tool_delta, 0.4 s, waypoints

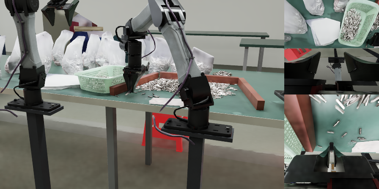R -45 308 1136, -2 100 4, 94 3 -34, 13. L -359 40 1280, 16 88 44, 94 1 -35, 87. Camera 340, 0 28 96, 100 0 0

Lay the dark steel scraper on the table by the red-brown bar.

R497505522495495500487
